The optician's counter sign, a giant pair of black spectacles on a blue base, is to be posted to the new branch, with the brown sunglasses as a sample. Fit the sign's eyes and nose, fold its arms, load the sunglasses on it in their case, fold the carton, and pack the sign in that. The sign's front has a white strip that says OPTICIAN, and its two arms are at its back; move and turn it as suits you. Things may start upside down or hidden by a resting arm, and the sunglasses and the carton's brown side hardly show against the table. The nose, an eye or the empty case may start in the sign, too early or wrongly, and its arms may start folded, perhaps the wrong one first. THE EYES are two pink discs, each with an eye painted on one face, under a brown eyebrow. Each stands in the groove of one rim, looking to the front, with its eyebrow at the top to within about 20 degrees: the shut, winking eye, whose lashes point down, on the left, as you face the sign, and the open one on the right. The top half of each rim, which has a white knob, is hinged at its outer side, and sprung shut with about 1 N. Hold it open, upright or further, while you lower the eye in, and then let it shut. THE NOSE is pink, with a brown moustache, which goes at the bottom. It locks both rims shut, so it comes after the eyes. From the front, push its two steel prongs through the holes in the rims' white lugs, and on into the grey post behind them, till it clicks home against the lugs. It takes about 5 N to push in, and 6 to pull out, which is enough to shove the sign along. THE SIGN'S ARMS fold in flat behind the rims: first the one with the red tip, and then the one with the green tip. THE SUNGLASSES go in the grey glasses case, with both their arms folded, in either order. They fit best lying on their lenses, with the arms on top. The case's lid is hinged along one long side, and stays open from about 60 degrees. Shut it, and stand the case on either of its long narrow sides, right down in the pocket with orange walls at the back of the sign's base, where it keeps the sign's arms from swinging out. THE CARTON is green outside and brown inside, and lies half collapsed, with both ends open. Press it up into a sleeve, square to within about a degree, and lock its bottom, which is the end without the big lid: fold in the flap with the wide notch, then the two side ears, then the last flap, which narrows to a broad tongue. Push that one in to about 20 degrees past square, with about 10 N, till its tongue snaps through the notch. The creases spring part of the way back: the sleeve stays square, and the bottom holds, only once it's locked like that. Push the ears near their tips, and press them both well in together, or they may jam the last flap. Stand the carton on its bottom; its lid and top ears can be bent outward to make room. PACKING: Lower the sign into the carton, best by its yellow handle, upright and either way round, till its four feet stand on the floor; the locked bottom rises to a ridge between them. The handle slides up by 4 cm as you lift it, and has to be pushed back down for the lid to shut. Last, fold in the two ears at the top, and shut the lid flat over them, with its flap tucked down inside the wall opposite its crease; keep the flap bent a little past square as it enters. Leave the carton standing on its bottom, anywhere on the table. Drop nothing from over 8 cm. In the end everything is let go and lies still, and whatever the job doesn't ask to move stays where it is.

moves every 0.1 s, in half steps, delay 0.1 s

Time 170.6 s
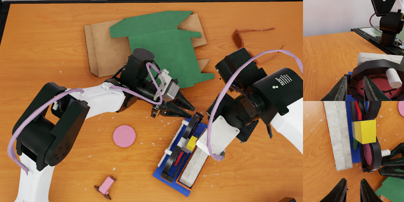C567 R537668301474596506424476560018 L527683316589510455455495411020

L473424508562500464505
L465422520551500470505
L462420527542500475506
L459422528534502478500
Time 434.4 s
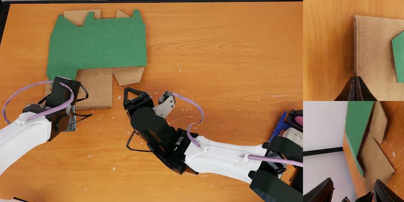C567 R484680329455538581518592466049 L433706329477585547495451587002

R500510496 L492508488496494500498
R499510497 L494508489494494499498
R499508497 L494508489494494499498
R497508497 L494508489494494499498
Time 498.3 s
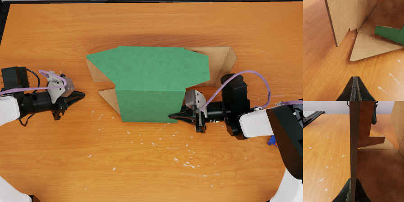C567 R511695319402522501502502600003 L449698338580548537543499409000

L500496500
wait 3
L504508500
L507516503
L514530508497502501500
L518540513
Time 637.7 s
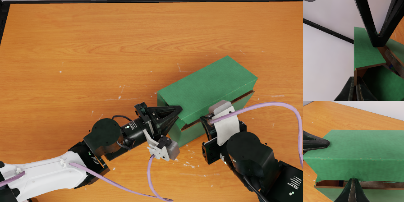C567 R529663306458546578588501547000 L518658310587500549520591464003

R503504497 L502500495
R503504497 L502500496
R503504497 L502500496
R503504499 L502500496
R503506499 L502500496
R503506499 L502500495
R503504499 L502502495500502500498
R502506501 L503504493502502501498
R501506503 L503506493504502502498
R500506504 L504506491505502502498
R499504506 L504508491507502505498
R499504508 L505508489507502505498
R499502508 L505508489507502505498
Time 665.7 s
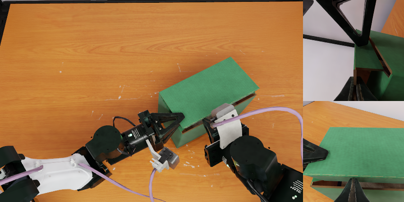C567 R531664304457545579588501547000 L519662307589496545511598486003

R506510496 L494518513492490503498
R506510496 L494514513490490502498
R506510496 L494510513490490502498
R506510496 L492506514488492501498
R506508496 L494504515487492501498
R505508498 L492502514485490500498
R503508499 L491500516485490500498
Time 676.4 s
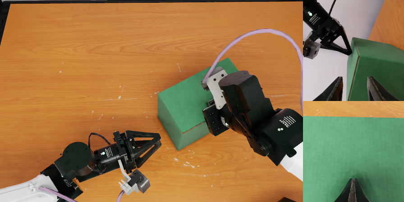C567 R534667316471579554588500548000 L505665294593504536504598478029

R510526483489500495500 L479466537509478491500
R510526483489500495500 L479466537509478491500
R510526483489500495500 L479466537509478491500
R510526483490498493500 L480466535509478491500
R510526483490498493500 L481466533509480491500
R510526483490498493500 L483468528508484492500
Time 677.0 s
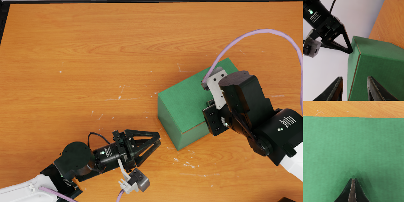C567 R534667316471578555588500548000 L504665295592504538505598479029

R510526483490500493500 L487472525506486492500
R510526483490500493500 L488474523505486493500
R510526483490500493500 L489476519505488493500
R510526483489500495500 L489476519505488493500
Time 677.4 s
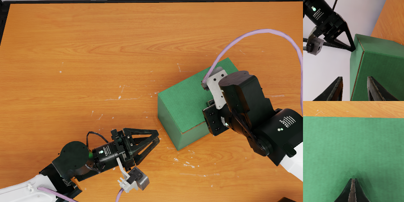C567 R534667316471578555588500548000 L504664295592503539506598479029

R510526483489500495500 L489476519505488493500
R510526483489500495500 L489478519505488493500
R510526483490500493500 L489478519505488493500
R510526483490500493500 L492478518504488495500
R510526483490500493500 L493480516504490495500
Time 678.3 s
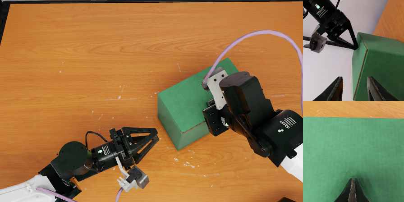C567 R534667316470578555588500548000 L503663296591501541507598481029

R510526483488500493500 L494486513503492497500
R512526483488500493500 L494486513503492497500
R511524485490500493500 L496486514503492497500
R510522487490500493500 L494486513503492497500
R508522486490500493500 L496486514503492497500
R508522486490500493500 L496486514503492497500
R508522486490500493500 L494486513503492497500
R508522486490500493500 L494486513503492497500
R508522486489500495500 L496486514503492497500
R508522486489500495500 L496486514503492497500
R508522486490500493500 L496486514503492497500
R508522486490500493500 L494486513503492497500
R509514484490500493500 L494486513503492497500
R511504485490500493500 L497486512503494497500
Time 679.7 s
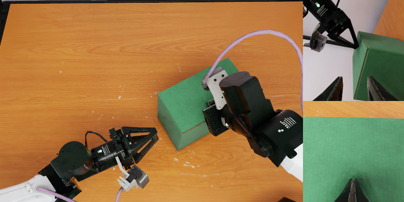C567 R534667316470578555588500548000 L503663297591501542507598481029

R511486485490500493500 L498488510503494497500
R512468483490500493500 L498488510503494497500
R512450477495500498514 L498488510503494497500
R514436473502500501508 L498488510503494497500
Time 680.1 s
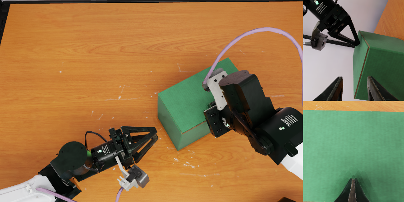C567 R536667314473582551588499548000 L503663297591501542508598481029

R517420466514500508517 L498488510503496497500
R523402458526500516508 L499488508
R523388453536500522523 L499488506
R523386449540500524516 L499488506
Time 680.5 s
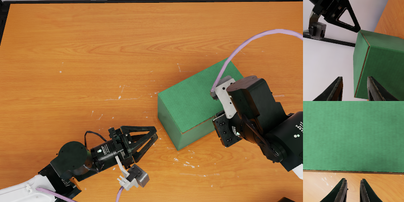C567 R541663306475584548588499548020 L503663297590501543508598481029

R518408460534500522517 L499488506
R515428472528502517507 L499488506
R505448493521504512505 L499488506
R498454505517504510500 L499488506
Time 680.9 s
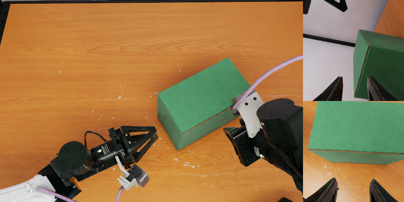C567 R545654298468577556587500550039 L503663297590501543508598481029

R494458515517504512500 L500490504
R492456518518506513500 L500490504
R491454520518506513500 L501492503
R491454520520504513500 L501494503
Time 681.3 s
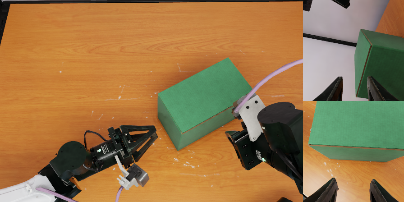C567 R546654296469577555587499550039 L502662298590500543509598482029

R489452519520504513500 L501494503
R489452519520504513500 L501494503
R488450521520504513500 L501494503
R488450521520504515500 L501494503
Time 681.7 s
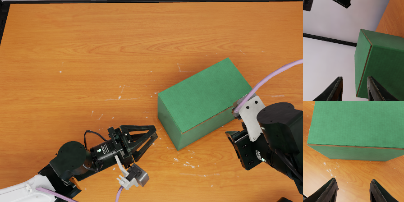C567 R546655296470578555587498549039 L502662298590500543509598482029

R488450521520504515500 L501494503
R488450521520504515500 L501494503
R488450521520504515500 L501494503
R488450521520504515500 L501494503
R488450521520504515500 L501494503
R489452519520502513500 L501496503
R489454519518502513500
R490460517515502511500
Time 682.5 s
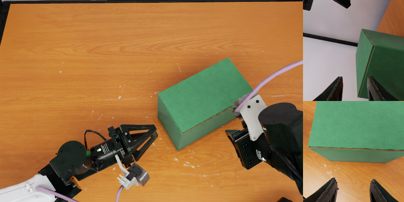C567 R546654296469576557587499549039 L503661298590499544509598482029

R491466516512502507500
R492468514512502507500
R492468514512500507500
R492468514512500507500
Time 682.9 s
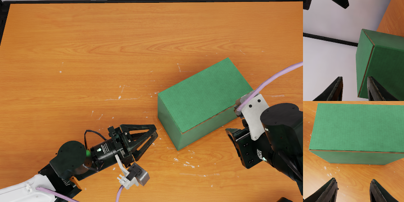C567 R546653297469575559588499548039 L503661298590499544509598482029

R491468511510500507500
R491470511510500507500
R491470511510500507500
R493470512510500507500
R493470512510500507500
R491472511510500507500
R491470511510500507500
R491470511510500507500
R493470512510500507500
R493470512510500507500
R491470511510500507500
R491470511510500507500
R493470512510500507500
R493470512511500505500
R491470511511498505500
R493470512511500505500
R491472511510498507500
R491470511510498507500
R491472511510498507500
R491472511510498507500
R491472511510498507500
R491472511510498507500
R491470511510498507500
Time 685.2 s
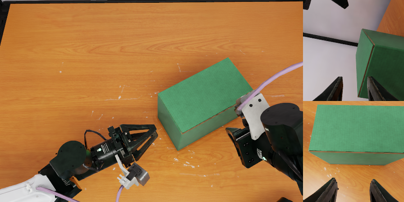C567 R545652297469574559588500547039 L503661298590499544509598482029

R491472509510498507500
R493478506507498503500
R494488504
R497490503
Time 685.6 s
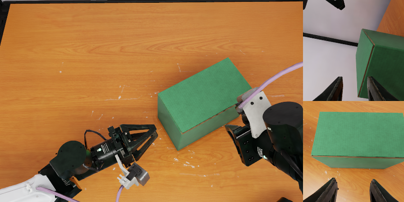C567 R545650298467572561588500547039 L503661298590499544509598482029

R497490503
R497490503
R497490503
R497490503
R497490503
R497492503
R497496501
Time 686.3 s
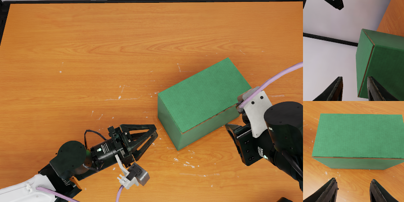C567 R545649298467571562588500547040 L503661298590499544509598482029

hold
hold
hold
hold
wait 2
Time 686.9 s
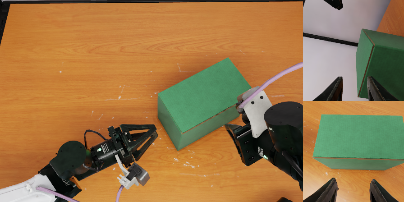C567 R544649298466571562588500548040 L503661298590499544509598482029

hold
hold
hold
hold
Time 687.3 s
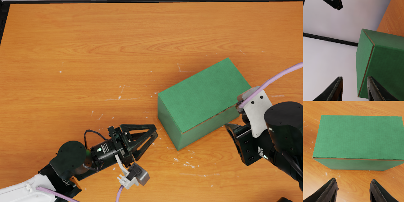C567 R544649298466571562588500548040 L503661298590499544509598482029

hold
hold
hold
hold
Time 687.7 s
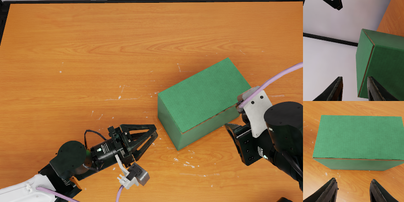C567 R544649298466571562588500548040 L503661298590499544509598482029

done
